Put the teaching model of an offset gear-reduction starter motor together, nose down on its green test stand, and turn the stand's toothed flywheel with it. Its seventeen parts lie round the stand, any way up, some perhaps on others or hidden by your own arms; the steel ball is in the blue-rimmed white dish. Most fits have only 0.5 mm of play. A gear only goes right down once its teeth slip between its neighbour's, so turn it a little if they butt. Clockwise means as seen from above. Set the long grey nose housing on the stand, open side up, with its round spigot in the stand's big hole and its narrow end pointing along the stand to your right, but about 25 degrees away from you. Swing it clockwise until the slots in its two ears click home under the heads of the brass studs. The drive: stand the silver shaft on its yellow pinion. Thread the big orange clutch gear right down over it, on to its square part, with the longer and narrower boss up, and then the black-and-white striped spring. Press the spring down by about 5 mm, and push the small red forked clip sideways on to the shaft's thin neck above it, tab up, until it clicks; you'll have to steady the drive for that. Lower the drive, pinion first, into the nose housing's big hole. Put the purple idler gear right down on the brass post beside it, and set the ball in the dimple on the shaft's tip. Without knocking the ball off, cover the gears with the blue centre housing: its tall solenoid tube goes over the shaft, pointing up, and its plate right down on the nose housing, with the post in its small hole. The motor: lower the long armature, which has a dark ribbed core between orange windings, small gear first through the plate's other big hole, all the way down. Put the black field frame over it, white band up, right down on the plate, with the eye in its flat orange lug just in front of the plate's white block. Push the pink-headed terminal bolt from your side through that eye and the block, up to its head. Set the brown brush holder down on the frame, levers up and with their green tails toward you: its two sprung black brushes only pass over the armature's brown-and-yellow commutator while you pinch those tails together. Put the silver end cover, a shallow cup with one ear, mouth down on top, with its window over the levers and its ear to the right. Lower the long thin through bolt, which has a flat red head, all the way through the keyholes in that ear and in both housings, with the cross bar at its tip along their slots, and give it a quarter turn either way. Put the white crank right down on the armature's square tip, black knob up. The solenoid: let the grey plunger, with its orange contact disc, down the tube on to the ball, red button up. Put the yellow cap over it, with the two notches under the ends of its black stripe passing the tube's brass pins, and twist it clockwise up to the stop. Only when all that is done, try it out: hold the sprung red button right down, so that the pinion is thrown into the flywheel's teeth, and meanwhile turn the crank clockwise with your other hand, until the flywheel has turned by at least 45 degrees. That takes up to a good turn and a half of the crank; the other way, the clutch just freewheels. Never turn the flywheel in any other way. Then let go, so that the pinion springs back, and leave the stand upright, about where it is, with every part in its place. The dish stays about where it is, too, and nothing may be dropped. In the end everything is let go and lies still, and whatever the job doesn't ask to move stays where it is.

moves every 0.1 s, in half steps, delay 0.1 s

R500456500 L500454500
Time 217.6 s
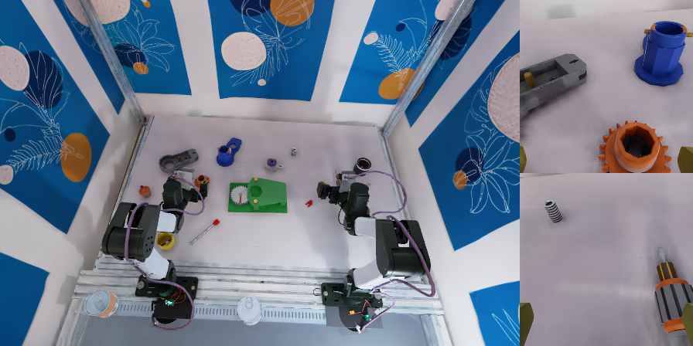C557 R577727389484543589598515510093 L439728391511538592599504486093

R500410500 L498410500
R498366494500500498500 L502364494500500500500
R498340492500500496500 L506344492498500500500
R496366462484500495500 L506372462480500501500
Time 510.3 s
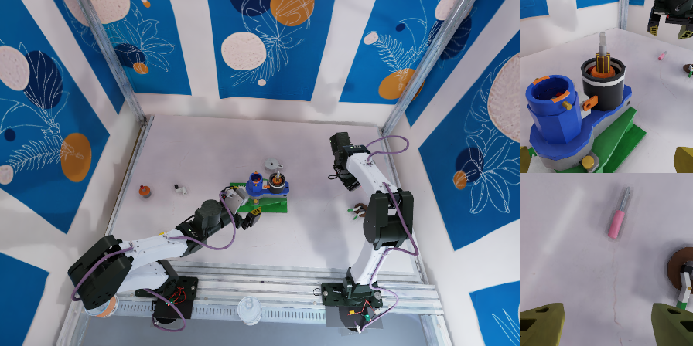C557 R592720391542588522542502409053 L498705358569525568570501428088

R538544508496536492500
R534536506496530492500
R534532500494528492500
R534536498492526492500
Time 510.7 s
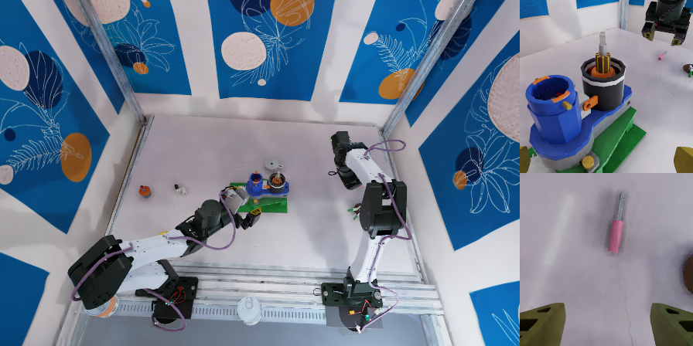C557 R596726395545588517528504404052 L498705358569525568570501428088

R534538494490524492500
R530538491488520493500
R528534491490520492500
R528532491490518492500
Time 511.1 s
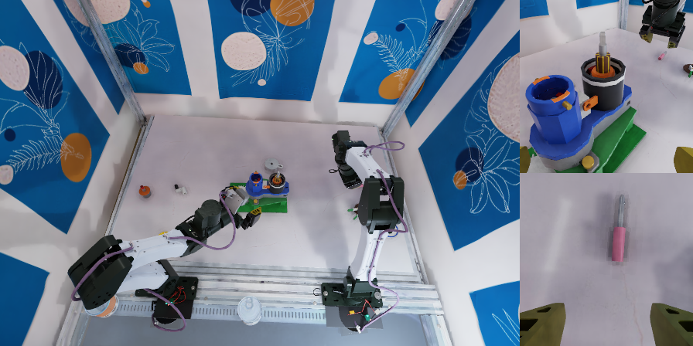C557 R598729397545588513520504402052 L498705358569525568570501428088

R528532489488518493500
R528532489488518493500
R525528485488514493500
R523524481488512493500
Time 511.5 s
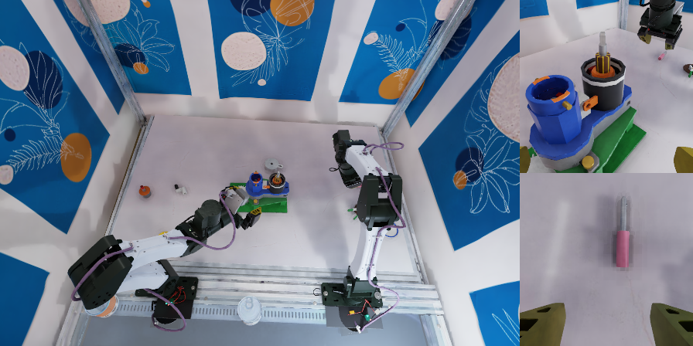C557 R600731399546588512515505401052 L498705358569525568570501428088

R521520479488510491500
R519520479488508491500
R519520479488508493500
R517520479486508493500
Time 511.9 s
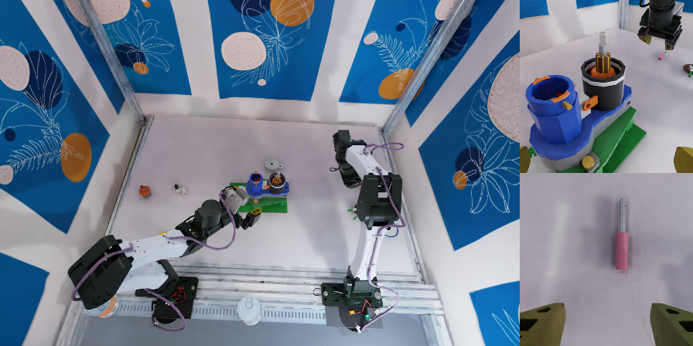C557 R600731398546588511514505401052 L498705358569525568570501428088

R515518481488506493500
R511512487492504494500
R506504492
R504500496
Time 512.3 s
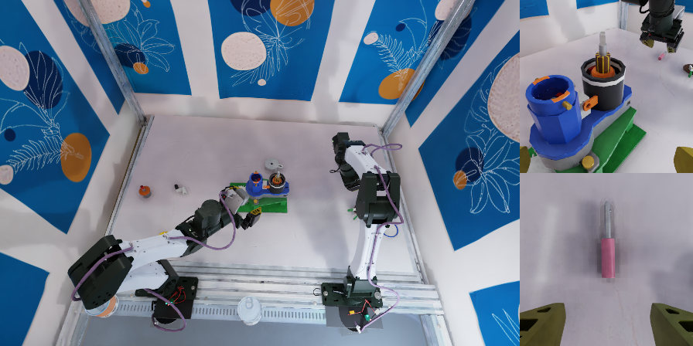C557 R602734396549587505511499401052 L498705358569525568570501428088

hold
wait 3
R508520502496498502500
R518536503492498502500
R522546505492496502500
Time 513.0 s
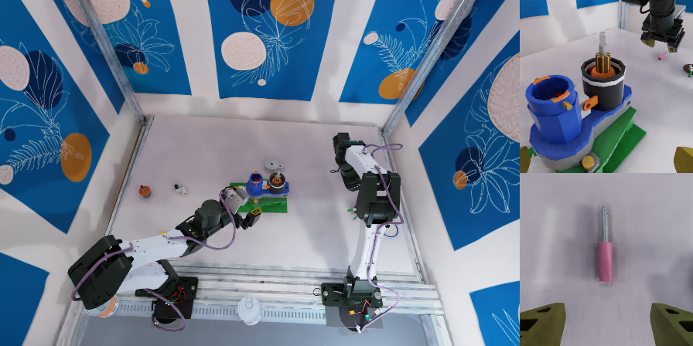C557 R604735396550587503510498401052 L498705358569525568570501428088

R518548509492494504500
R511538516496492504500
R503526516500492504500
R501524518502492504500
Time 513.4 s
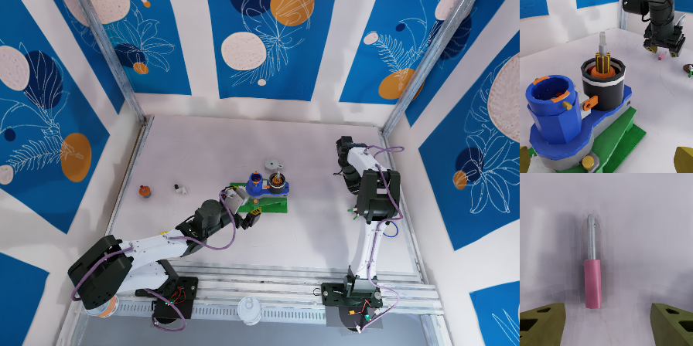C557 R608740395550587498509492401052 L498705358569525568570501428088

R501522518504494506500
R503526516502494506500
R503530512502494504500
R501532512500494504500
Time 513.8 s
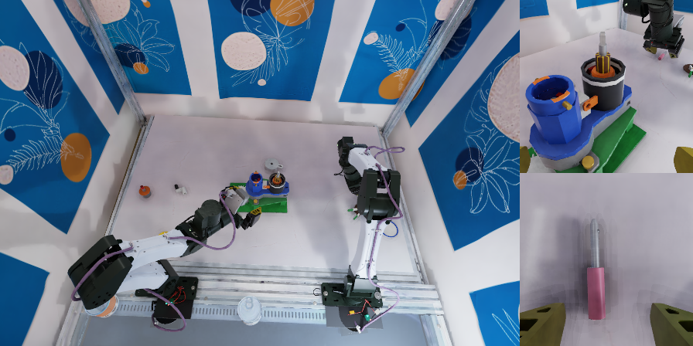C557 R609742396550587499510493401052 L498705358569525568570501428088

R498532510502494506500
R498528510500494506500
R496522508502494506500
R494518510502494506500
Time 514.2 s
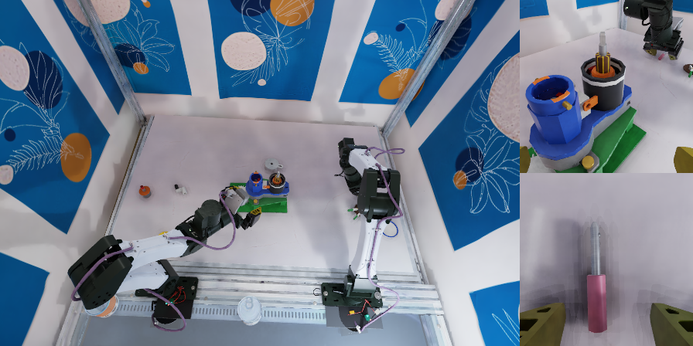C557 R610744396550587498510492401052 L498705358569525568570501428088

R492518510502494506500
R490516508502494506500
R490516508502494506500
R492516506500496504500
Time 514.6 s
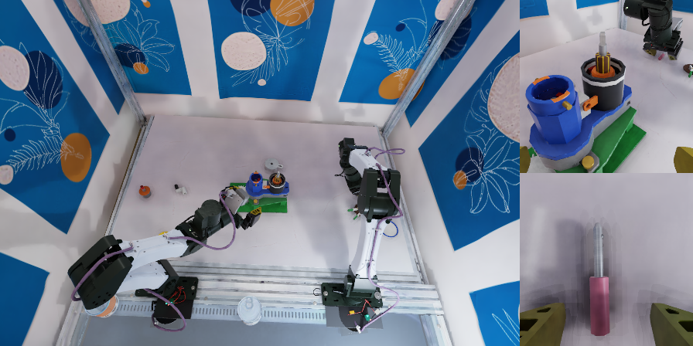C557 R610744396549587499511493401052 L498705358569525568570501428088

R494510504
R496506502
hold
hold
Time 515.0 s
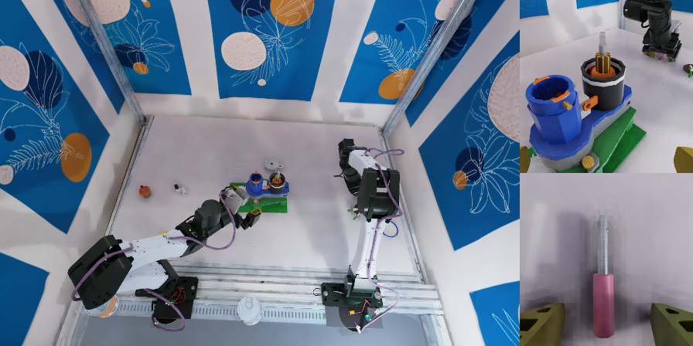C557 R610746397548588500512493401052 L498705358569525568570501428088

hold
R498500502500498500460
R498500502500498500460
R498500500500500500468
R498500498500500500487
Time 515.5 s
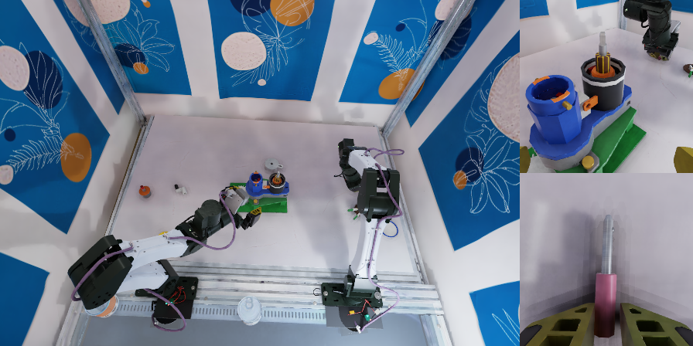C557 R609746397548588500513493401012 L498705358569525568570501428088

R498500498500500500490
R498500498500500500490
R498500498500500500490
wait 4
R497480488496500500490 L475496487498512502500
R493460480492498500490 L449492472494524504500
R493452476492498500490 L442494467494528506500
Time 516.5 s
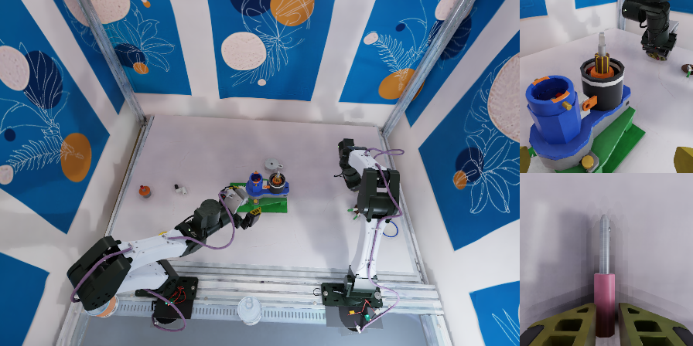C557 R609746397548588500513493401011 L496703358570524567569500427088

R473434471498486500490 L442502461494528508500
R451414474508474502490 L448518458490530510500
R451414484512474501490 L460528464488524511500
R445422484516470501490 L466522463490522508500
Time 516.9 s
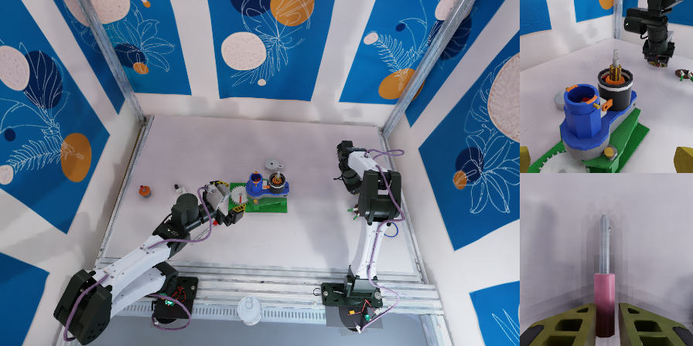C557 R604740391547588501521490403011 L483696357574521564565502424088

R447442474514470501490 L472518463492522506500
R440456455508468502490 L461510470494520506500
R451456478510474502490 L471510475494516504500
R449454482514474501490 L493516474494516504500
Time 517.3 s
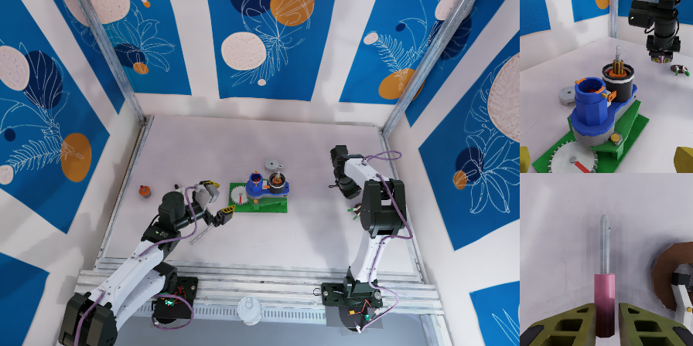C557 R596737383546589508535490407011 L476695355577522561562502421088

R447456474514474501490 L507516476494516502500
R438458457510468502490 L507512482494512502500
R451456476512476501490 L505510486496508502500
R451456476512476503490 L505510488496508502500
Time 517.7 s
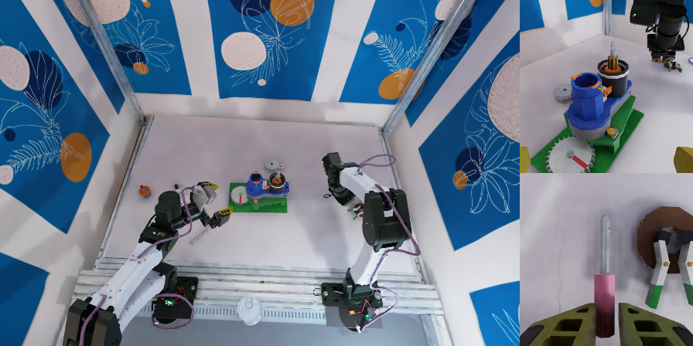C557 R588735375544589514547491412011 L477696353579523557558501418088

R449460470512474503490 L504508490496506502500
R438462453510468502490 L502506494
R451462470510476504490 L502502496
R453460472510476504490
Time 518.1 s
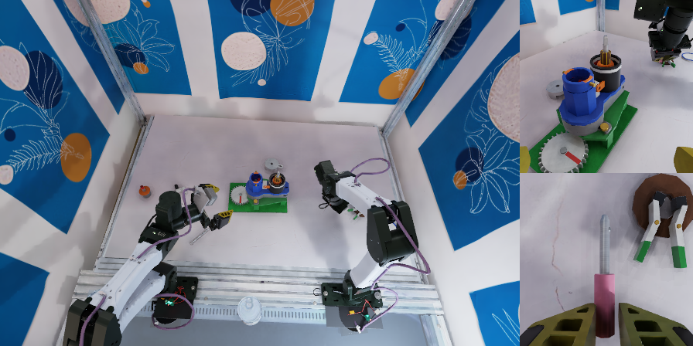C557 R581733368542589520557491419011 L478697352581524554556500417088

R450464464508476502490
R440464447508470502490 L500496502
R435460441508468502490 L500496502
R439460439506470502490 L500496502
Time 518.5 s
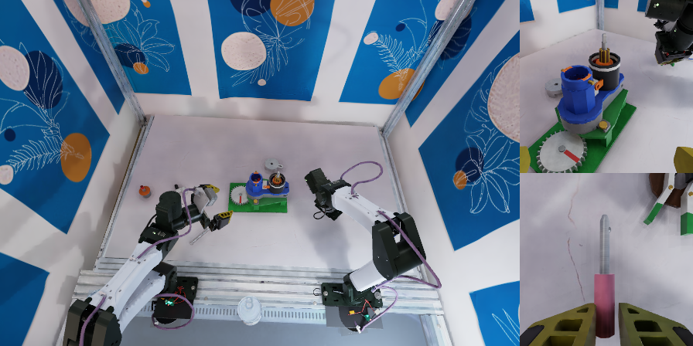C557 R571730360536589530571495430011 L478698352581525554555500417088

R443464439504472500490 L498496502
R441466445504472500490 L498496502
R438466449504472500490 L500496502
R442464457506474502490 L500496502
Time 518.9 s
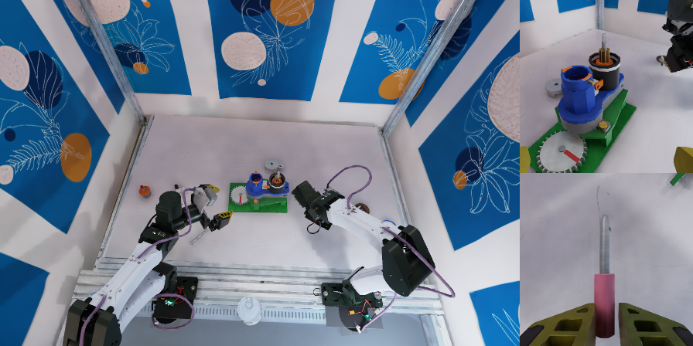C557 R560727353529589536582495444011 L478698352581525554555500417088

R445464468506476502490 L500496502
R447462480508480502490 L500496502
R443460489508480504490 L500496502
R436456495508478506490 L500496502
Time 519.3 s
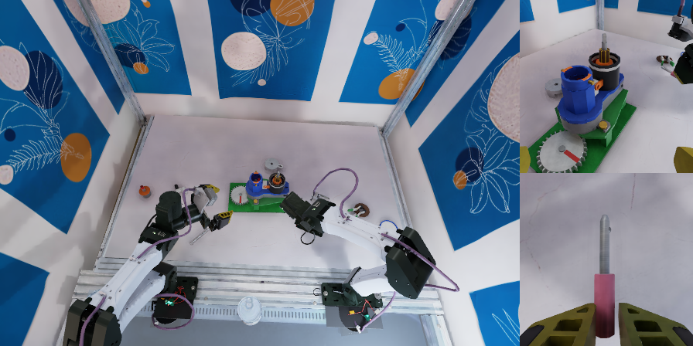C557 R550726347523589540591495458011 L478698352581525554555500417088

R422456506508476506490 L500496502
R414458510508472504490 L500496502
R407460514506468502490 L500496502
R429462513506474504490 L500496502
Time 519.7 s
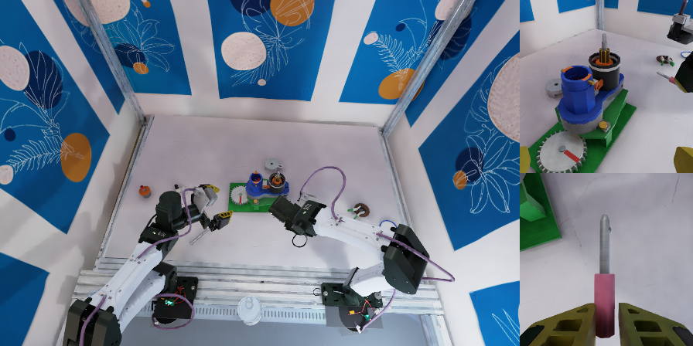C557 R539724346516589544595497470011 L478697352581525554555500417088

R427462519506476506490
R423462524506478506490
R405460528506474508490
R405462526506474510490
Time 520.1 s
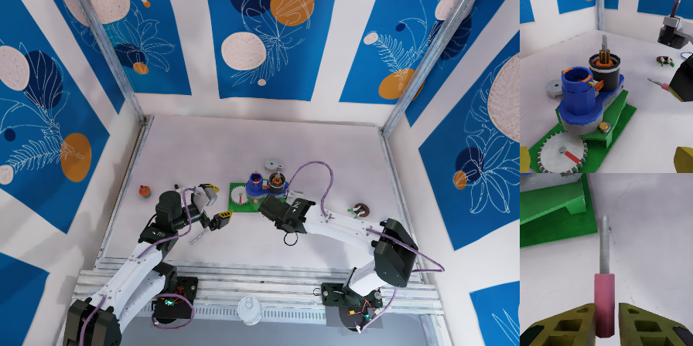C557 R528722348512588545598496483011 L478697352581525554555500417088

R425464519506478510490
R435470519506482510490
R439474519506484510490
R437476519506486510490
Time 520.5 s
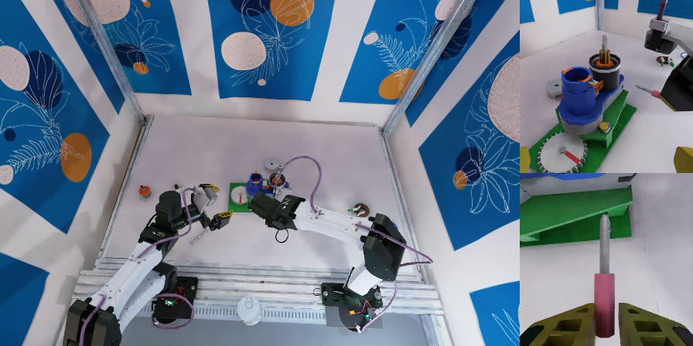C557 R521721350509588546599495491011 L478697352581525554555500417088

R441476517507488512490
R445474517509490512490
R449472516509490512490
R451472516507490512490
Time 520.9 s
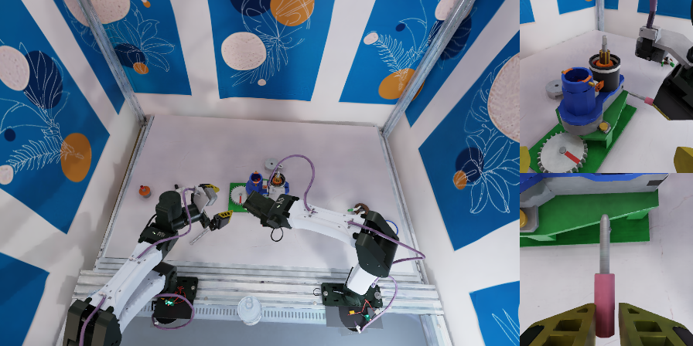C557 R518722351507588546600495495011 L478697352581525554555500417088

R451472516507492512490
R451472514507492512490
R457472514507492512490
R462472510507494512490
